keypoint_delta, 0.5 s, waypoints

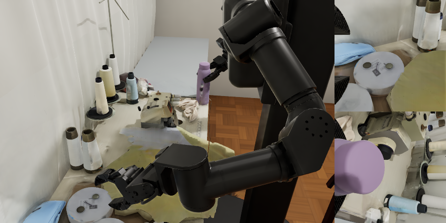R 184 643 1423, -81 50 -31, -36 0 93, 69. L -173 619 586, -65 64 41, 54 77 -34, 63. Camera 799, 0 51 86, 100 0 0

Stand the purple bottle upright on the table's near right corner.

R500502500508500481492500519 L501502500500501500497493502
